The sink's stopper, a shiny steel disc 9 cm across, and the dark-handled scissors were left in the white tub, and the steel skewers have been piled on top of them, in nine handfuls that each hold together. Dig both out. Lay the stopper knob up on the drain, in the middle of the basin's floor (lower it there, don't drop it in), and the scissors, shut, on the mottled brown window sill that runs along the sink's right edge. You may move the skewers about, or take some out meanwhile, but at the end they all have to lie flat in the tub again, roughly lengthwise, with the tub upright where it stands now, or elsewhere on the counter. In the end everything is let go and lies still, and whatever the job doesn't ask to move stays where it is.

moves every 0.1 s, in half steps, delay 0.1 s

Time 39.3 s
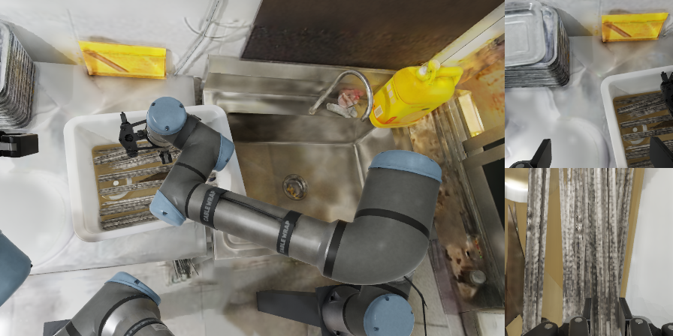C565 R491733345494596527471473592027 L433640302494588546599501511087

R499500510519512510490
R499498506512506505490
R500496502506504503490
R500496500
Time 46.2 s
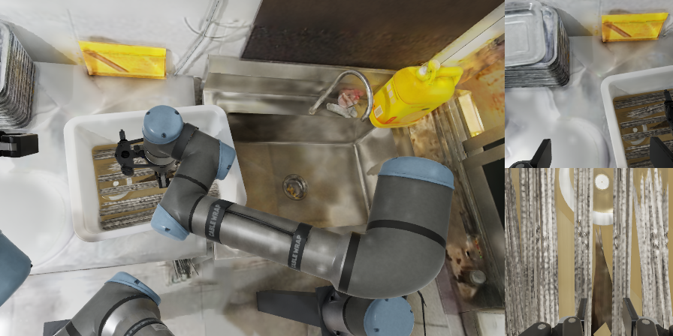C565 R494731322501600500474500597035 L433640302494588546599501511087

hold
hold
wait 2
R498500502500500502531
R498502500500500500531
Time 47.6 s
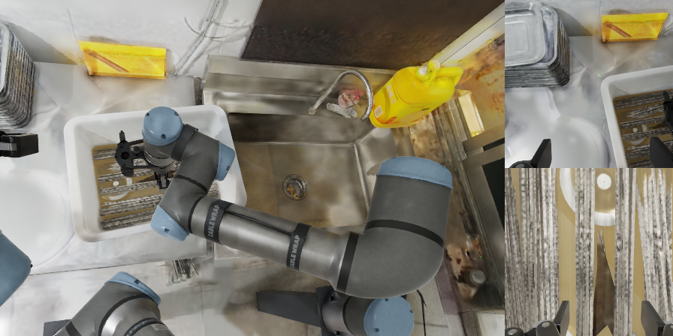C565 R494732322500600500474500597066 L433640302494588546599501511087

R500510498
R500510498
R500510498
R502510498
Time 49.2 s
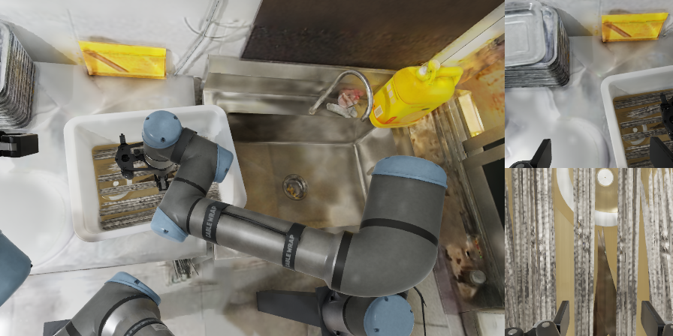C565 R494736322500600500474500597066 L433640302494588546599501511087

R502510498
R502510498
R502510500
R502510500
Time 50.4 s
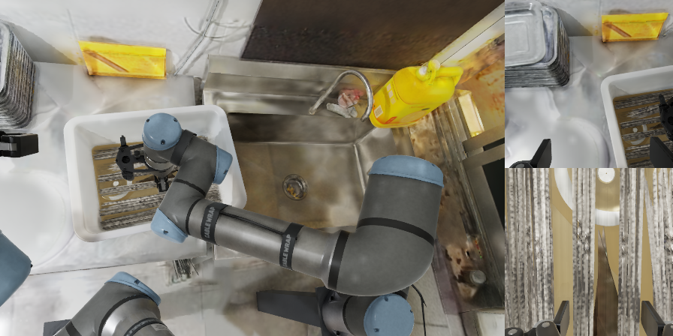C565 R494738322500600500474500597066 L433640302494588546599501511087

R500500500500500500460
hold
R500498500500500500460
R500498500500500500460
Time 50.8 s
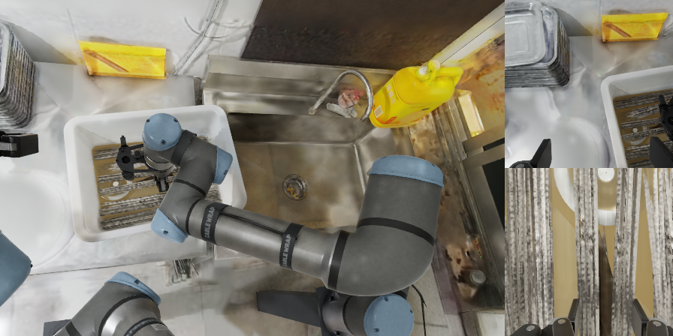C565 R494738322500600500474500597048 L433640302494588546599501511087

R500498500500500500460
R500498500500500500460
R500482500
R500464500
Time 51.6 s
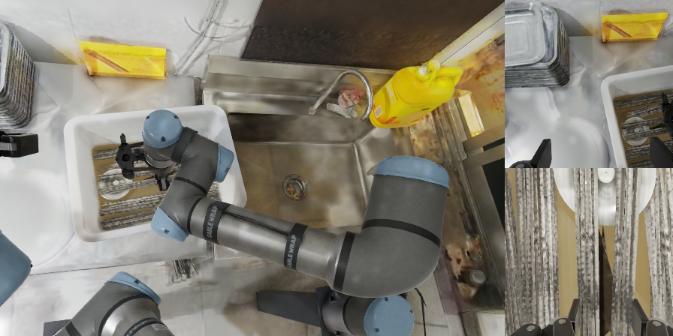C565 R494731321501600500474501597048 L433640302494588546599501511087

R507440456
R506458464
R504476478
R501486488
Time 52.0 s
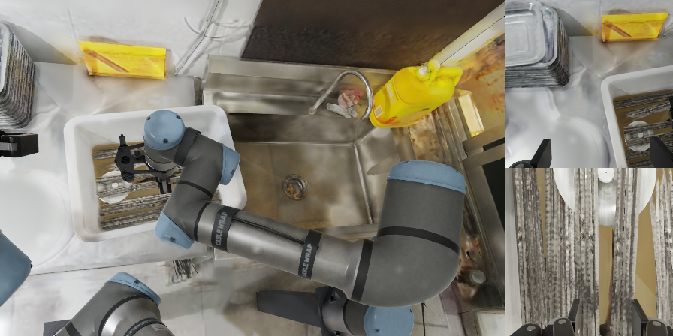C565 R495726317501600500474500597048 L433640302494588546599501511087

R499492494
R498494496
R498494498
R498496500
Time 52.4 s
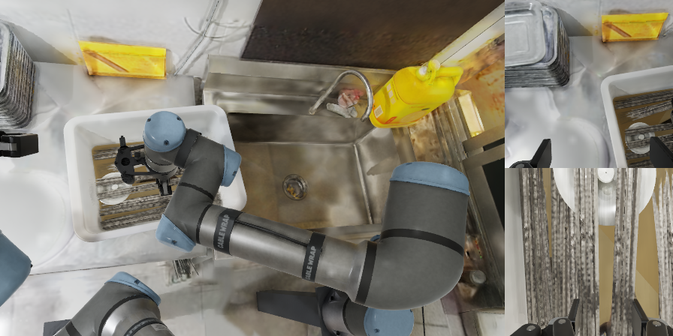C565 R495725316501600500474500597048 L433640302494588546599501511087

hold
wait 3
R497520514
R490556535
R489578545
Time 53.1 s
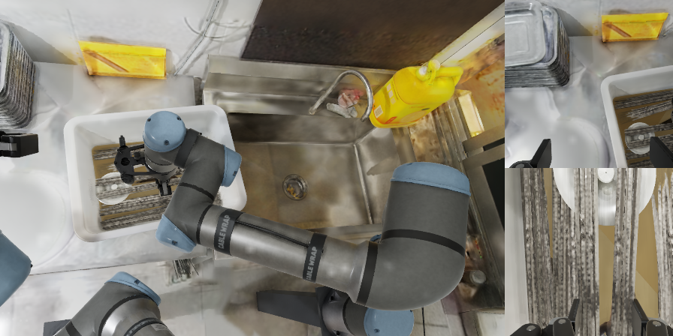C565 R495725317500600500474500597048 L433640302494588546599501511087

R492570541
R495552530
R498532518
R499518510
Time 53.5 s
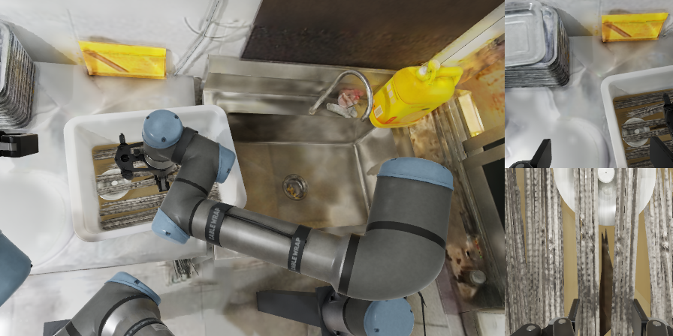C565 R494733321500600500474500597048 L433640302494588546599501511087

R500510504
R502506502
hold
hold
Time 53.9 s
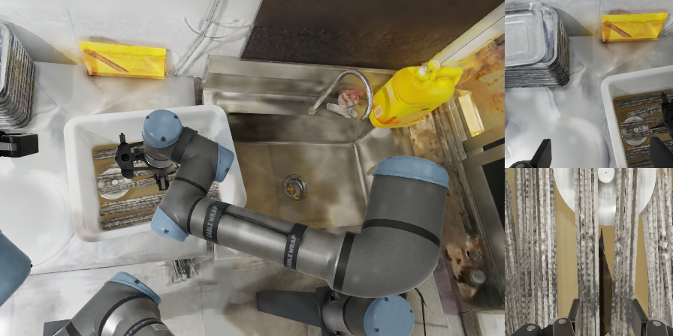C565 R494734322500600500474500597048 L433640302494588546599501511087

hold
R500500498
R500502498
R500504498
R500506498
R500508498
R500508498
R498508500
R498506500
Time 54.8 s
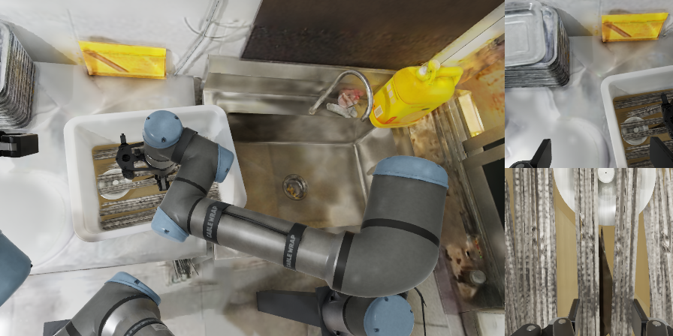C565 R494735322500600500474500597048 L433640302494588546599501511087

R498508500
R498508500
R498508498
R500508498
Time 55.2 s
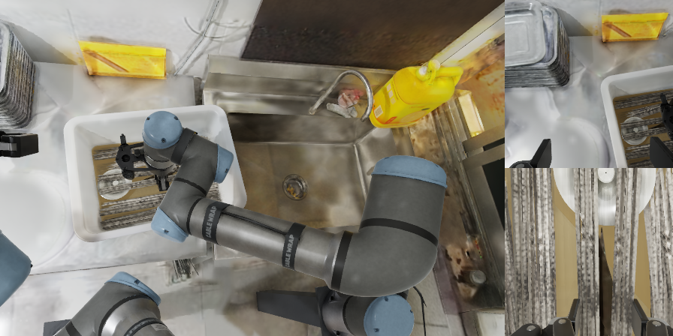C565 R494736322500600500474500597048 L433640302494588546599501511087

R500508498
R500508498
R498508498
R498508500
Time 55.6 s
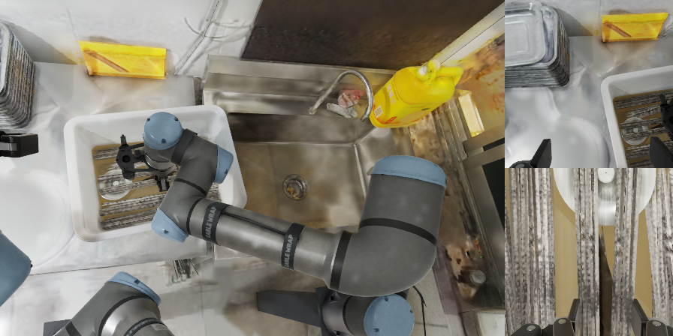C565 R494737322500600500474500597048 L433640302494588546599501511087

R498508500
R498508500
R498508498
R498508498
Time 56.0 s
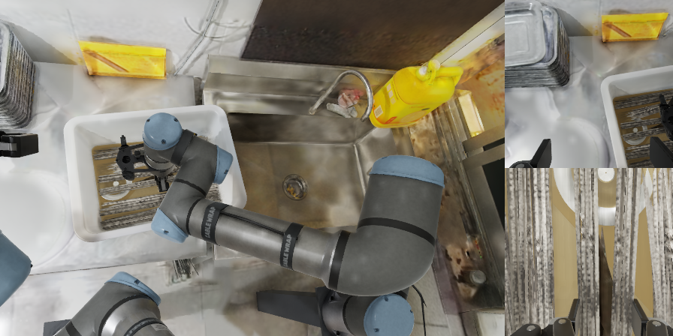C565 R494738322500600500474500597048 L433640302494588546599501511087

R498508498
R500510498
R500500500
hold
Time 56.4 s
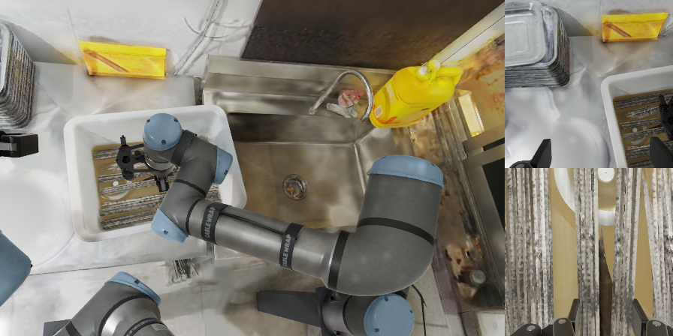C565 R494738322500600500474500597048 L433640302494588546599501511087

R500498500
R502496500
R500494500
R500494500
R498494500500500500514
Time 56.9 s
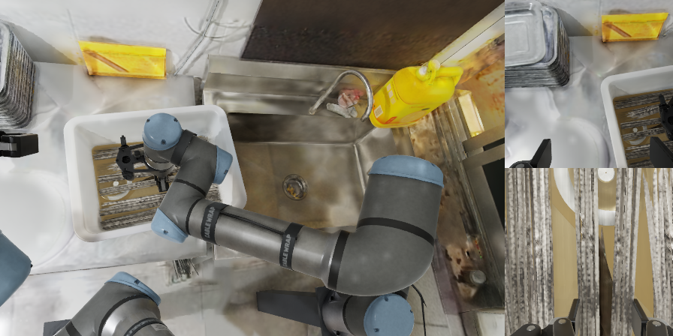C565 R494738322501600500474500597048 L433640302494588546599501511087

R498494500500500502507
R498496500500500502507
R498494500500500502507
R498478502500500502505
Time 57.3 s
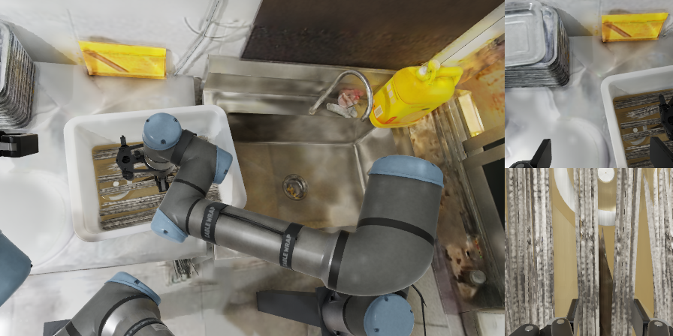C565 R494738322500600500474500597055 L433640302494588546599501511087

R500460502
R495452514
R489448527
R489460525
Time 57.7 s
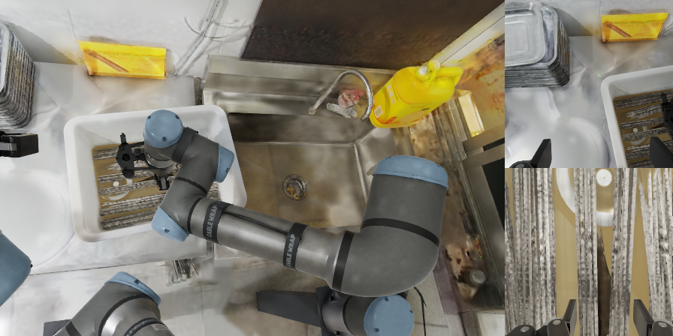C565 R493733323500600500474500597054 L433640302494588546599501511087

R492474521
R495486514
R497494506
hold
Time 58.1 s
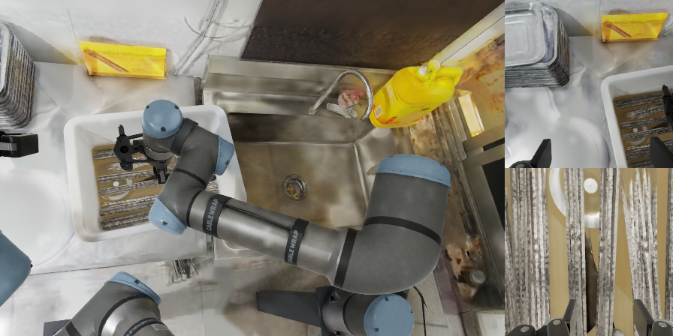C565 R492730325499600500474500597054 L433640302494588546599501511087

hold
R500504498
R500504498
R500504498
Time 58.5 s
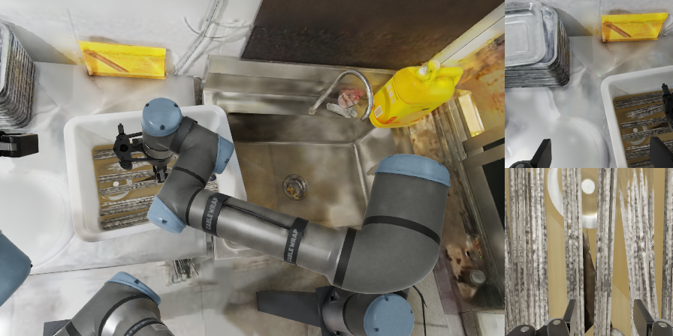C565 R492730325500600500474500597054 L433640302494588546599501511087

hold
hold
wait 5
R502500502502500500472
R502500502502500500472
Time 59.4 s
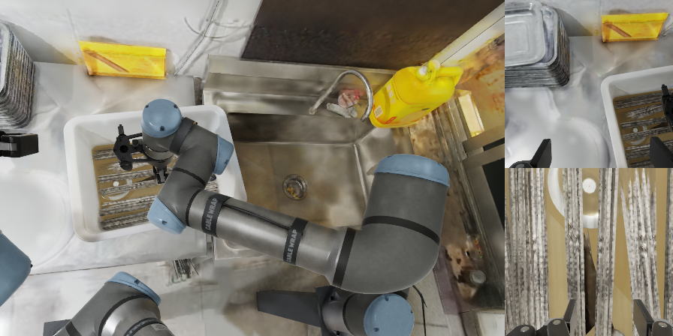C565 R492730325500600500474500597054 L433640302494588546599501511087

R504502502502500500472
R504502504
R504502504500500500487
R504502504
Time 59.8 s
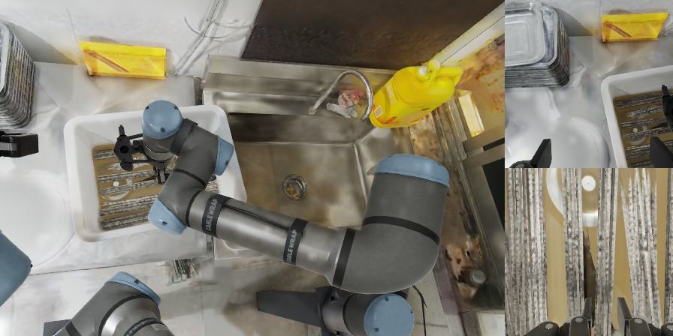C565 R493731325500600500474500597026 L433640302494588546599501511087

R502502504
R502504504
R502506502
R502508502
R502508500
R502510500
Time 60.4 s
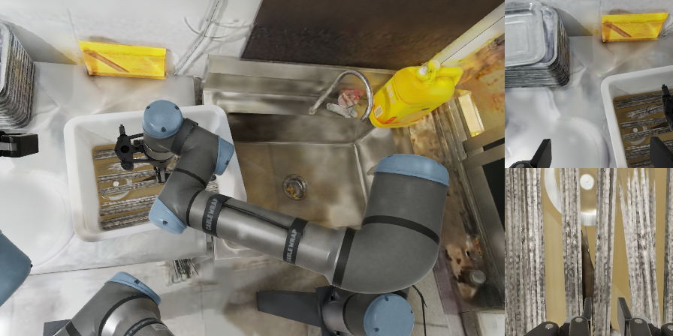C565 R493732326500600500474500597026 L433640302494588546599501511087

R500510500
R500510500
R500510500
R500510500
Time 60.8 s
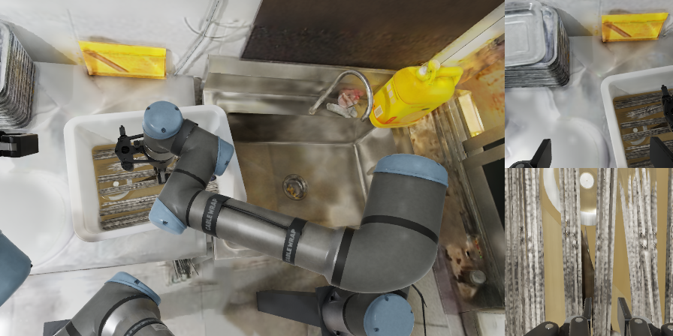C565 R493732326500600500474500597026 L433640302494588546599501511087

R502510500
R502510500
R502510500
R500510500
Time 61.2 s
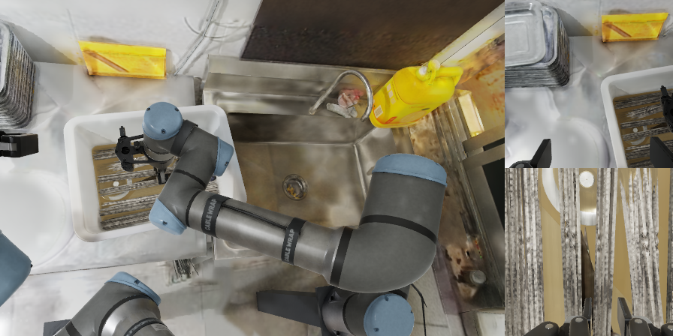C565 R493733326500600500474500597026 L433640302494588546599501511087

R500510500
R500510500
R500510500
R500510500
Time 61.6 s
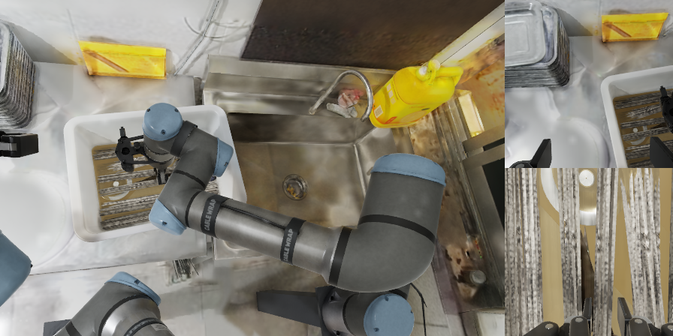C565 R493734326500600500474500597026 L433640302494588546599501511087

R500510500
R500512500
R502512500
R502510500
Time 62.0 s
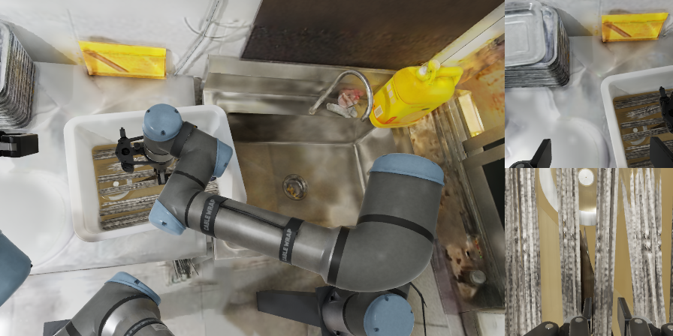C565 R493735326500600500474500597026 L433640302494588546599501511087

R502508500
R500506500
R500504500
hold
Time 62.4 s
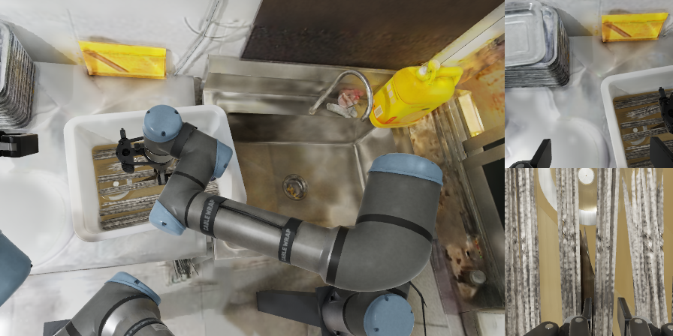C565 R493736326500600500474500597026 L433640302494588546599501511087

R500502502500500500473
R500500502500500500473
R500500502500500500473
hold
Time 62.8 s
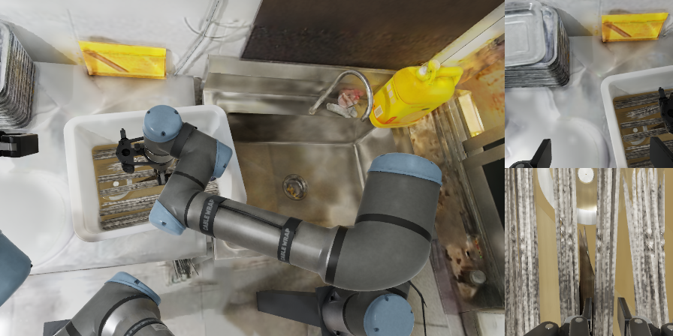C565 R493737326500600500474500597019 L433640302494588546599501511087

R500498500500500500480
R500498500500500500480
R500482500500500500480
R498466500
R498450502
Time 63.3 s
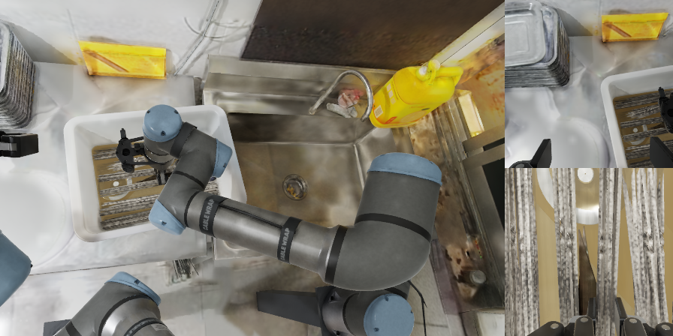C565 R493736326500600500474500597019 L433640302494588546599501511087

R496436504
R492432523
R486430541
R488446539
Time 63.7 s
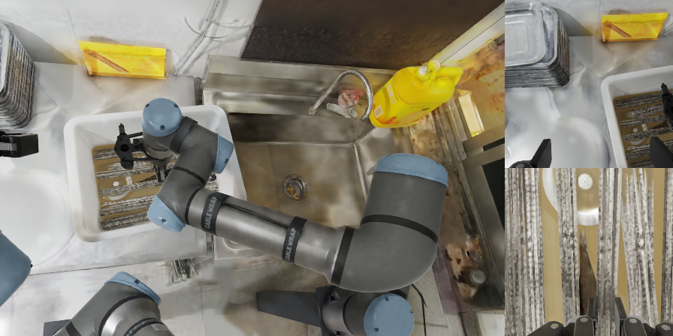C565 R492729327500600500474500597019 L433640302494588546599501511087

R491462531
R494480517
R497490510
R500496504
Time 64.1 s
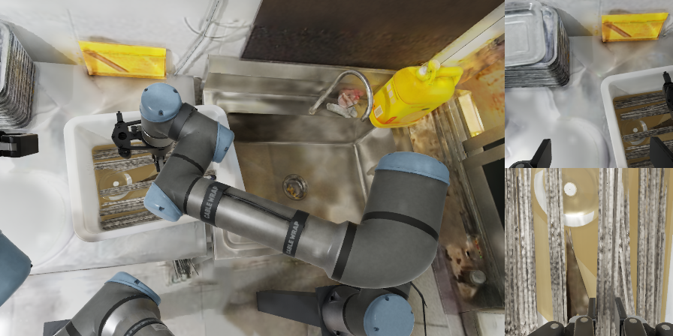C565 R491724331500600500474500597019 L433640302494588546599501511087

hold
R500502496
R500504496
R500504496
R500504496
R500502496
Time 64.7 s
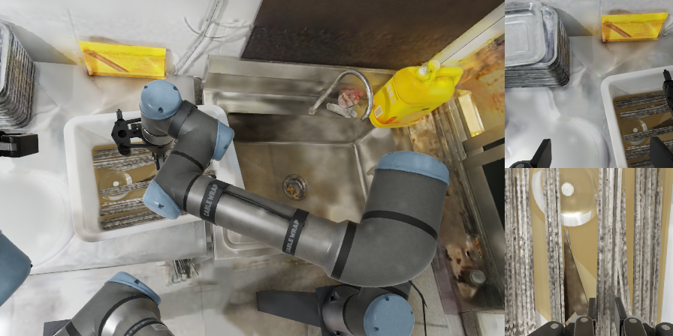C565 R491724332500600500474500597019 L433640302494588546599501511087

hold
hold
hold
hold
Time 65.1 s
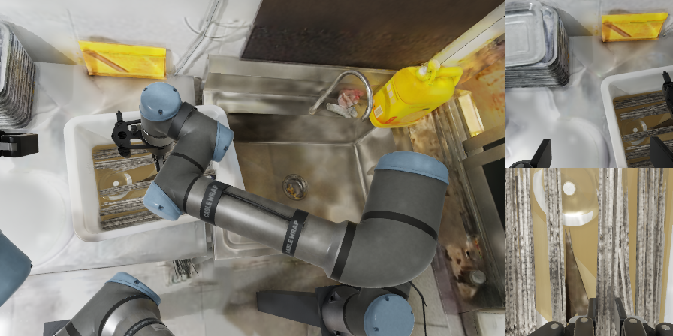C565 R491724331500600500474500597019 L433640302494588546599501511087

R500496502
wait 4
R497504510506500503490
R491514531518498504490
R484524557535498508490
R480530578549498511490
R477528584555500514490
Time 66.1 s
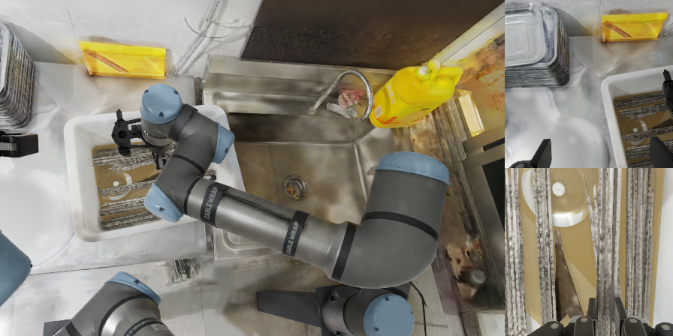C565 R490725336497600509474490596019 L433640302494588546599501511087

R482524575549502511490
R489516551535502508490
R495512530522502504490
R498510516512500501490
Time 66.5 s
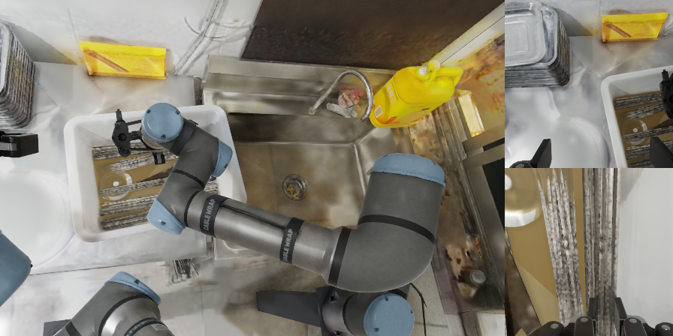C565 R488727344493596528475471592019 L433640302494588546599501511087

R499508506
R500508502
R500508500
R500508498
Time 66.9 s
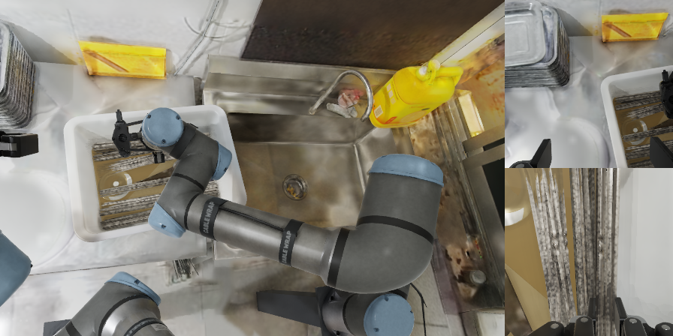C565 R488727345492595530475469592019 L433640302494588546599501511087

R500506498
R500504498
hold
hold
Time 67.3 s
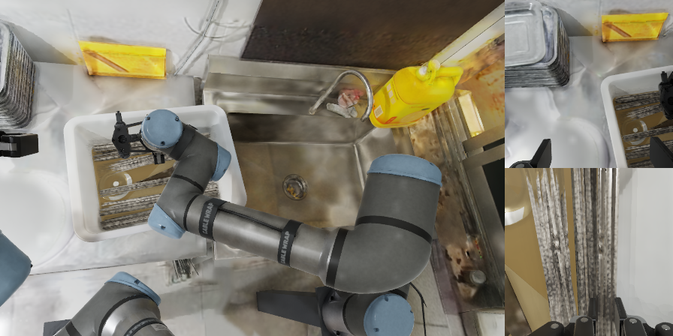C565 R488728345493595530475469592019 L433640302494588546599501511087

R500500500
R500502500
R500504500
R500506500
R500508500
R500508500
R500506500
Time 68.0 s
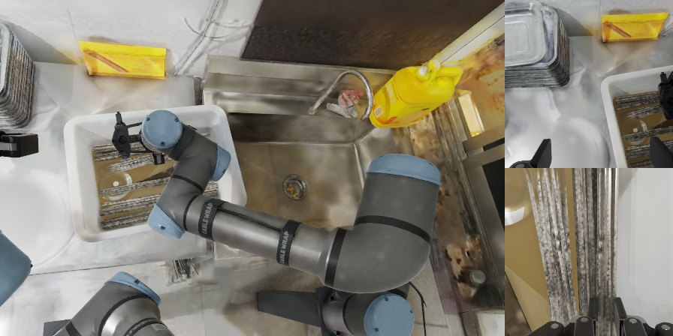C565 R488729345493595530475469592019 L433640302494588546599501511087

R500506500
R500506500
R500500500
hold
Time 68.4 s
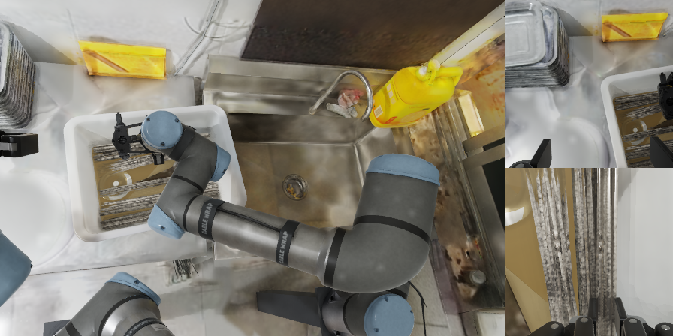C565 R487730345492595530475469592019 L433640302494588546599501511087

R500498500
hold
R500498500500500500514
R500496500500500500509
R500496500500500500509
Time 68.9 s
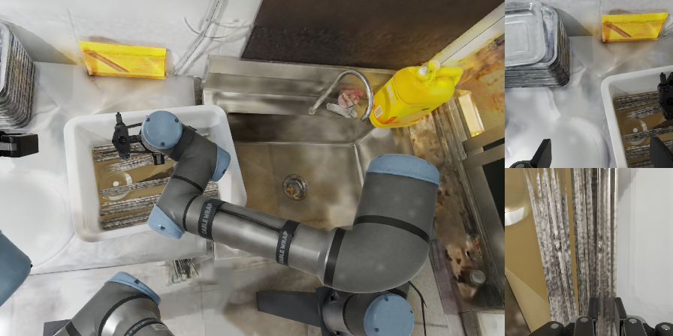C565 R488730345493595530475469592022 L433640302494588546599501511087

R500496500500500500509
R501476492
R504456484
R510442465488500499500
